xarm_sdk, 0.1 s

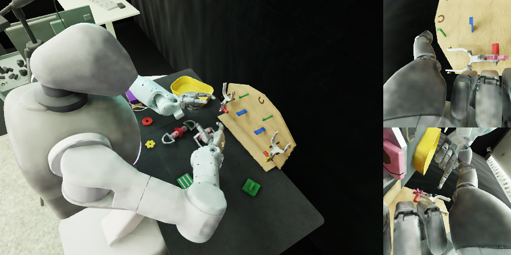R 481 -24 120, 6 95 -31, -92 17 35, 95, tips -63 -44 200, -65 -157 197, -27 -79 96, -7 -82 91, 12 -87 82. L 553 67 167, 49 -87 5, 76 40 -52, 96, tips -64 42 195, -67 156 194, -26 79 97, -7 82 92, 11 86 82. Camera 86 -554 926, 32 54 -78, 86 -51 0
right.set_servo_cartesian([480.5, -23.8, 119.7, 131.7, 62.4, -145.5])
right.set_gripper_position(850)
right.move_thumb(-63.4, -44.0, 199.8)
right.move_index(-64.7, -157.0, 197.5)
right.move_middle(-27.1, -78.7, 95.9)
right.move_ring(-6.7, -81.8, 91.4)
right.move_little(12.4, -87.0, 82.2)
left.set_servo_cartesian([552.6, 67.1, 167.1, -84.4, 58.7, -145.9])
left.set_gripper_position(850)
left.move_thumb(-64.1, 42.2, 194.7)
left.move_index(-67.1, 156.4, 194.4)
left.move_middle(-26.4, 78.6, 96.7)
left.move_ring(-7.0, 81.6, 91.8)
left.move_little(11.3, 86.1, 82.1)

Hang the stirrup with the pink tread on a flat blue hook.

right.set_servo_cartesian([472.2, -41.9, 93.7, 160.6, 52.6, -111.9])
